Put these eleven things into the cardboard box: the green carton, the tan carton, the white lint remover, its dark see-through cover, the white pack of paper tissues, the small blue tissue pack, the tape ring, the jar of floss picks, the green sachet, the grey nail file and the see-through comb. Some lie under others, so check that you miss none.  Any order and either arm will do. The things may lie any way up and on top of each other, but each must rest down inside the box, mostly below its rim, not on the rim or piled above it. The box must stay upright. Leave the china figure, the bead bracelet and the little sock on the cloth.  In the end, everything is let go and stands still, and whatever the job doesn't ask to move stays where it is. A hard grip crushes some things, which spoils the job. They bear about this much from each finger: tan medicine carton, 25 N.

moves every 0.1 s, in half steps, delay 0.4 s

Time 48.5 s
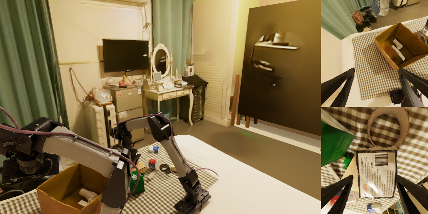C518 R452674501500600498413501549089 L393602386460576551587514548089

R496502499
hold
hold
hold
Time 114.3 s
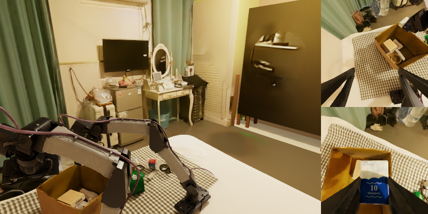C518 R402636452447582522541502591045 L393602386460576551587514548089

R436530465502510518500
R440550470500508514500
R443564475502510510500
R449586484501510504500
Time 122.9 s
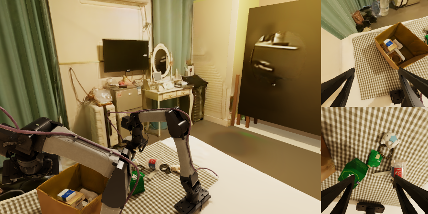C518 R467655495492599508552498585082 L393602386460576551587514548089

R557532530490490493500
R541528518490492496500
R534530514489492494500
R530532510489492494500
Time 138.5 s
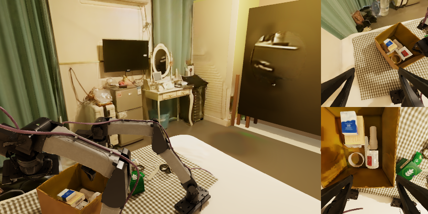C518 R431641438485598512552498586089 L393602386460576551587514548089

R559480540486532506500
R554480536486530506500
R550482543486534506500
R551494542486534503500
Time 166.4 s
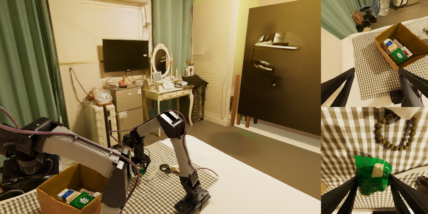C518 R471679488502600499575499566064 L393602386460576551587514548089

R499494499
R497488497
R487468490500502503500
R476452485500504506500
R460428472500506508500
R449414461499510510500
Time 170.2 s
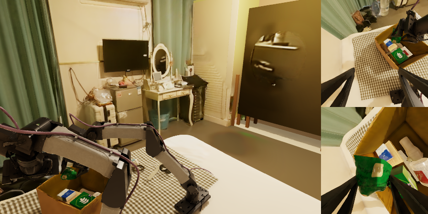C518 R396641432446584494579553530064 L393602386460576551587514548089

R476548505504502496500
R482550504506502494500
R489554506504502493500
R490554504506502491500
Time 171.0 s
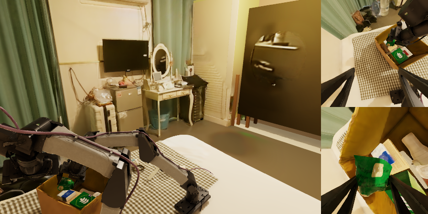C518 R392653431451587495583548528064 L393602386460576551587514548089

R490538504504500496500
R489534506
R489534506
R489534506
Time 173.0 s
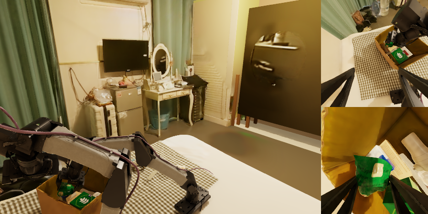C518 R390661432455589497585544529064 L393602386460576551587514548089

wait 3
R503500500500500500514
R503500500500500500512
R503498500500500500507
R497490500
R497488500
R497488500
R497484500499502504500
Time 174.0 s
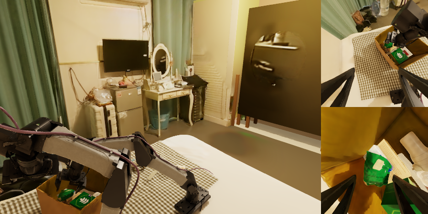C518 R391662432457590497586542529076 L393602386460576551587514548089

R497480500497504506500
R497464500497504511500
R497450500497504514500
R497424500497502520500
R493406502498502525500
R503402506497502523500
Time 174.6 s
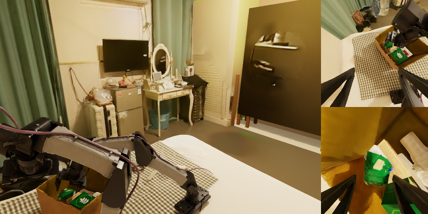C518 R391662432456590497586543528076 L393602386460576551587514548089

R510404510497502520500
R527426521499502507500
R544448532500502497500
R566480542501500482500
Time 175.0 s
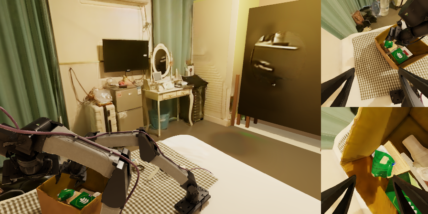C518 R391651432448585497581551528076 L393602386460576551587514548089

R581498554501500473500
R566510542500500475500
R571516539500498472500
R577518536498496470500
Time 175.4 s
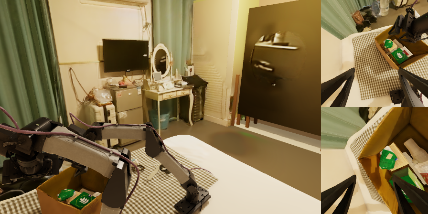C518 R394637433442581497578557528076 L393602386460576551587514548089

R574514533498496473500
R581508540500498475500
R585506544498496476500
R578508537498496476500
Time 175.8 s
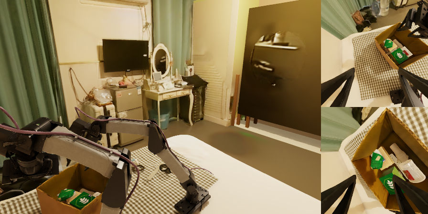C518 R403636440450587498583548528076 L393602386460576551587514548089

R580508539498496479500
R581508540498496482500
R580512536498496482500
R580506541497496486500
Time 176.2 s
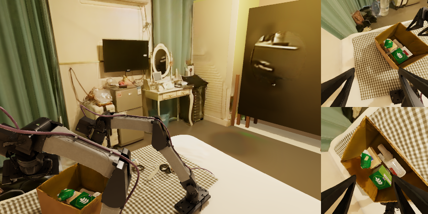C518 R414636447460592499588539528076 L393602386460576551587514548089

R580506541497496486500
R578510537497496486500
R577514539497496486500
R580520539497494486500
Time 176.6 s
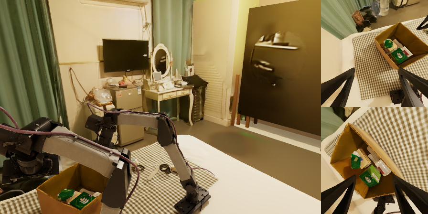C518 R426636453467594499590532529076 L393602386460576551587514548089

R578524537497496486500
R578528537497496486500
R575532537496494487500
R573534537496494487500
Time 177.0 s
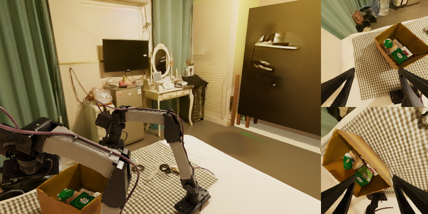C518 R437637460471596500592528529076 L393602386460576551587514548089

R571536539496494490500
R570538537497494492500
R568538536497494492500
R567538537497494492500
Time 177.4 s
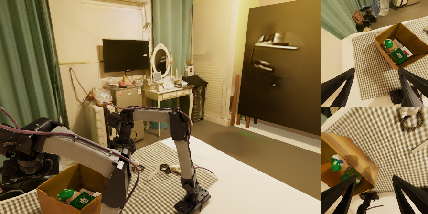C518 R450641467477597500593522529076 L393602386460576551587514548089

R566540539497494492500
R563540536497494492500
R564538535497494492500
R566538536497494492500
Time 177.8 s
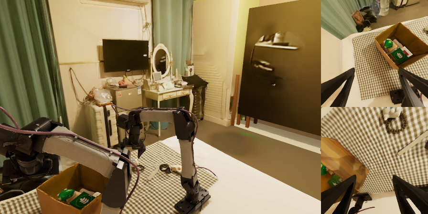C518 R462646474483598500594517530076 L393602386460576551587514548089

R561536532497494492500
R563536533497494492500
R566538536497492492500
R561534532498494493500
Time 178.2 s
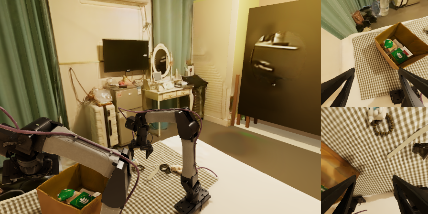C518 R472652481487599500594513530076 L393602386460576551587514548089

R564536532498494490500
R565536533498492490500
R558534529497494492500
R561536529497494492500
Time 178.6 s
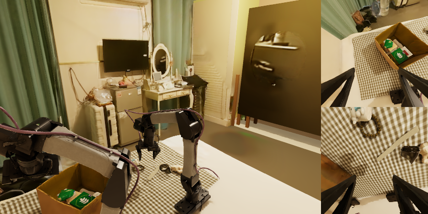C518 R482657487490599499595510531076 L393602386460576551587514548089

R557536528497494492500
R556534526496494490500
R540526516496496493500
R534526511494494492500
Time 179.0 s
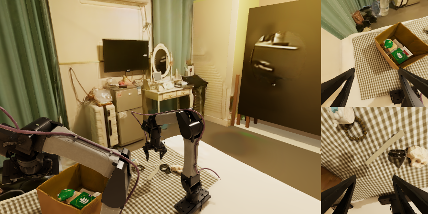C518 R491661493493600500595507531076 L393602386460576551587514548089

R533530507491496492500
R535532507491498492500
R533532504491498492500
R528532500489498492500
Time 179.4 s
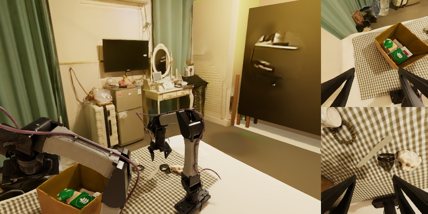C518 R498664498495600502594504533076 L393602386460576551587514548089

R525530500490498493500
R525530500490500493500
R524530498489500492500
R524528498487500493500
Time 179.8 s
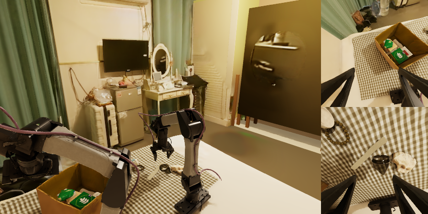C518 R502666500497600503594502534076 L393602386460576551587514548089

R518526496489500494500
R515522493489500494500
R510520490489500494500
R510520487489502494500
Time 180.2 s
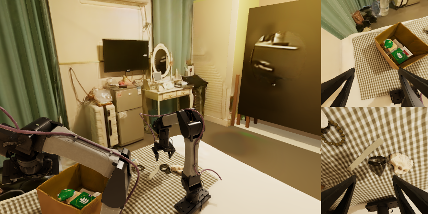C518 R504667502498600503594501535076 L393602386460576551587514548089

R510520487487502496500
R510520487487502496500
R508518489490502496500
R506512491493502499500
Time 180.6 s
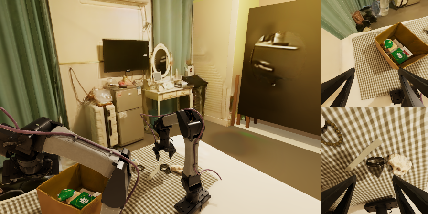C518 R505667502498600504594501535076 L393602386460576551587514548089

R503504491
R503502494
R501500496
R501500496
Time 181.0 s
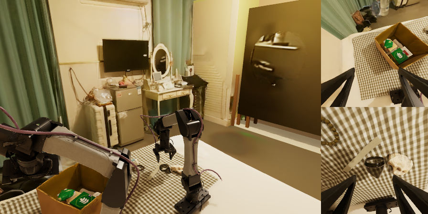C518 R506670502500600501594500535076 L393602386460576551587514548089

hold
hold
hold
hold
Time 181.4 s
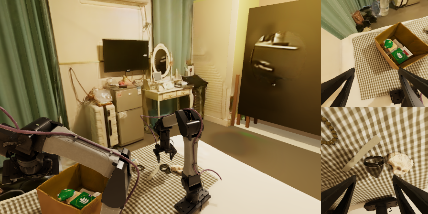C518 R507670502500600500594500534076 L393602386460576551587514548089

R497506500
R497510500
R497520500
R496526504
R493530507
R492530511
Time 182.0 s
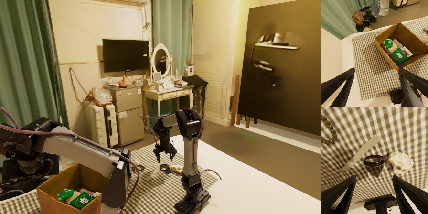C518 R507670501500600499594500534076 L393602386460576551587514548089

R490528513506500503500
R490528513506498503500
R490526513506500503500
R492522511506500503500
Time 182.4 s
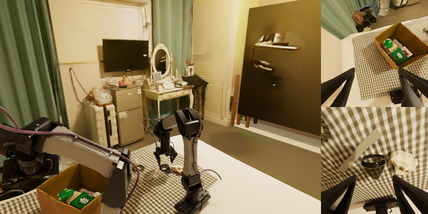C518 R508674500502600497594500534076 L393602386460576551587514548089

R492518511506500503500
R492516511506500503500
R492518511506498503500
R492520511506500503500
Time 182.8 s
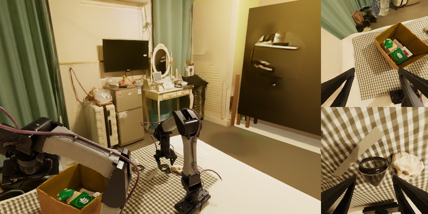C518 R508679500502600496594500534076 L393602386460576551587514548089

R493514510506500503500
R492508511506500503500
R492502511506500503500
R493500510
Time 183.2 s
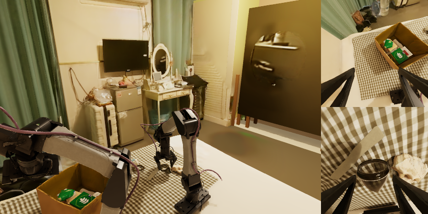C518 R507682500502600497594500534076 L393602386460576551587514548089

R493500507
R493500507
R494500506
R496500504
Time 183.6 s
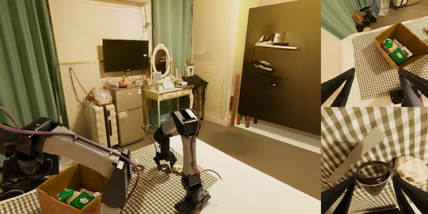C518 R507683500501600497594500534076 L393602386460576551587514548089

hold
hold
hold
hold
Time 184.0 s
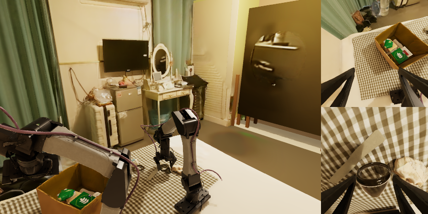C518 R507683501500600499594500534076 L393602386460576551587514548089

R501500499500500500495
R501500499500500500495
R500500500500500500490
R500500500500500500490
R500500500500500500490
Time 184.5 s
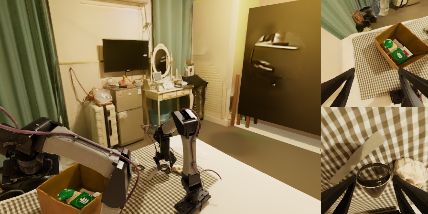C518 R507683501500600499594500534075 L393602386460576551587514548089

R500500500500500500490
R500500500500500500495
R500500500500500500495
R500500500500500500495
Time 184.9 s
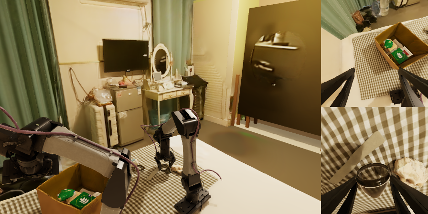C518 R507683501500600499594500534064 L393602386460576551587514548089

R500500500500500500505
hold
hold
R500494500
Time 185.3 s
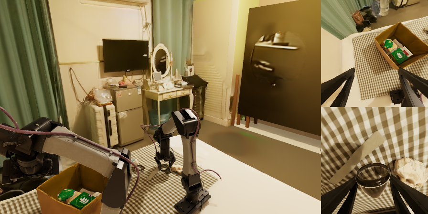C518 R507683501500600499594500534064 L393602386460576551587514548089

R500488500
R500470500
R500452500
R494428500501496501500
R489410500504494501500
R477402489503484503500
R469402478501476501500
R457410464500466500500
R450414457500458500500
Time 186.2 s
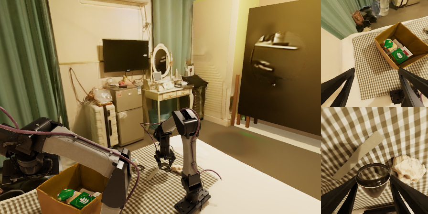C518 R507679501501600498594500534064 L393602386460576551587514548089

R443418453501452501500
R440418453503448503500
R440418453503446503500
R439416454503446503500
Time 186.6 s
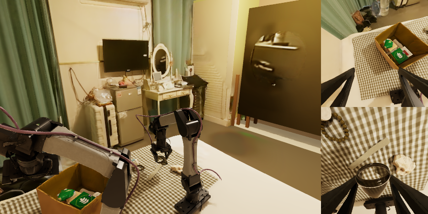C518 R500666500500600500589500545064 L393602386460576551587514548089

R439418454503446503500
R440424453501446501500
R443432453500446500500
R444438454500446497500
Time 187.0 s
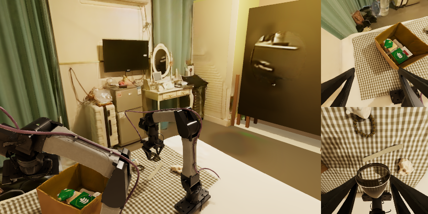C518 R489656493499600501575500566064 L393602386460576551587514548089

R444438454503446500500
R443438456506446503500
R447438457509448508500
R447440463510448510500
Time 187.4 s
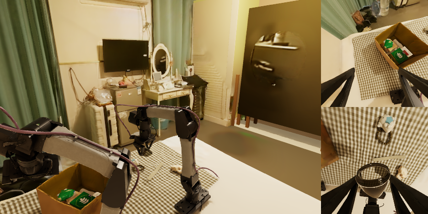C518 R477644487495600504554500584064 L393602386460576551587514548089

R447442465513450513500
R444444465516450515500
R440452464517450514500
R439456465517450514500
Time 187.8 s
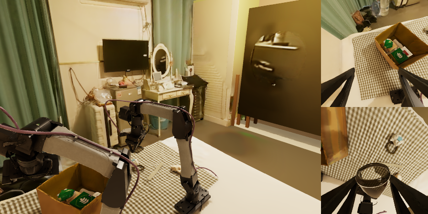C518 R466635480489599506531498595064 L393602386460576551587514548089

R432466467517450511500
R430474468517448508500
R427482468518448507500
R429488467518446504500
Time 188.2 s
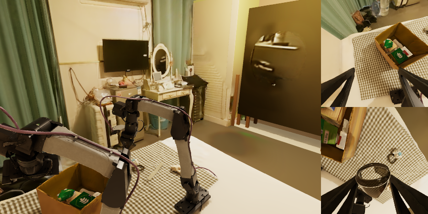C518 R457627474480598508507493600064 L393602386460576551587514548089

R432490467520446505500
R430490468521446507500
R430490468521448510500
R426486470523448514500
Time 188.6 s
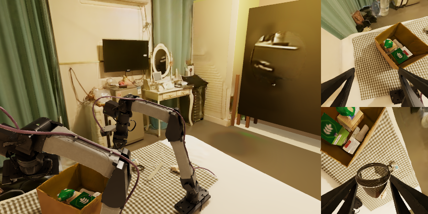C518 R445624468474596508482487598064 L393602386460576551587514548089

R425486468524450518500
R423486470524450521500
R420484470524450524500
R416482471526450525500
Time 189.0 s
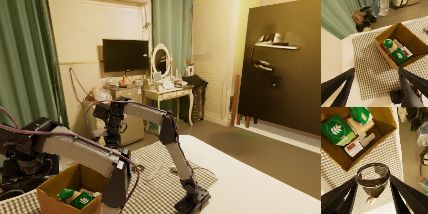C518 R435625462470595508459480589064 L393602386460576551587514548089

R413486471527452527500
R413486471527454527500
R423506476523460517500
R433528480521466507500
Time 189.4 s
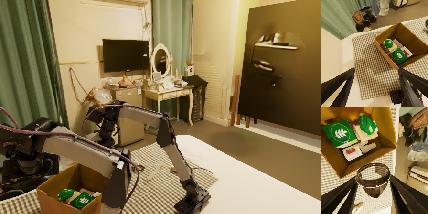C518 R426626456463592508440469574064 L393602386460576551587514548089

R449554489515476496500
R462564493511482491500
R473552496508488491500
R482556499506492489500
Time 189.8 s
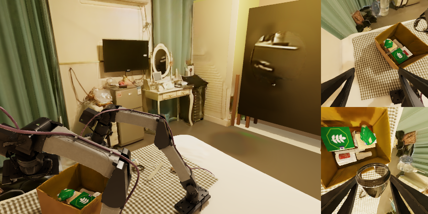C518 R416628451455589508429459557064 L393602386460576551587514548089

R487566499503494486500
R490578499501496482500
R493558499503496486500
R496562499501496484500
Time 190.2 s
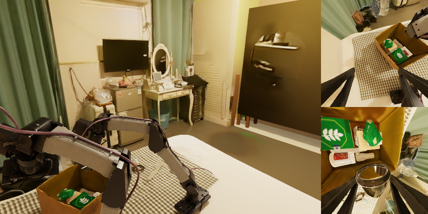C518 R412639450462592508421463550064 L393602386460576551587514548089

R499560499501496484500
R499564499501496484500
R499556499501496484500
R500546500501496487500
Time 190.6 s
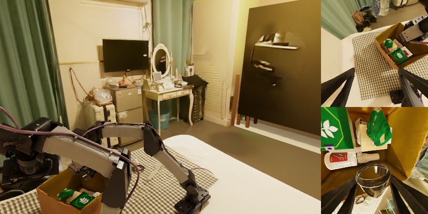C518 R411651450471595508418471549064 L393602386460576551587514548089

R499534499501496490500
R497526500501496493500
R497522500503496494500
R497518500503496494500
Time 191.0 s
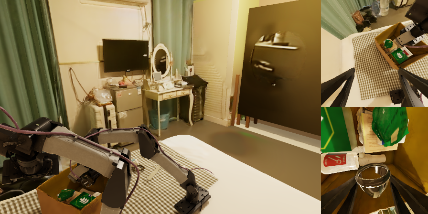C518 R411662450480598507416479549064 L393602386460576551587514548089

R499516501503498494500
R497514500501496496500
R500516500500496494500
R501516499500496494500
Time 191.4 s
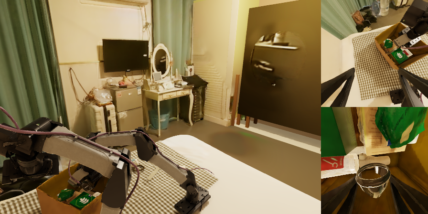C518 R411667450484598507415482549064 L393602386460576551587514548089

R500512500
R500504500
hold
hold
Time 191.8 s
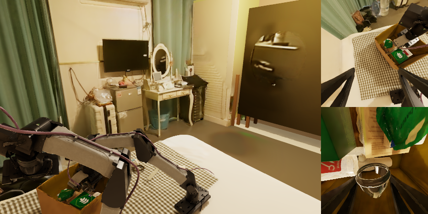C518 R411670450486599507414484549064 L393602386460576551587514548089

hold
hold
hold
R500502500501498499514
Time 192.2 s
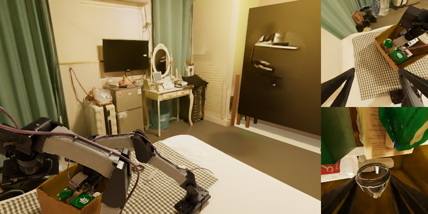C518 R411671450487599507414485549064 L393602386460576551587514548089

R500502500501500499512
R500502500501500499507
hold
hold
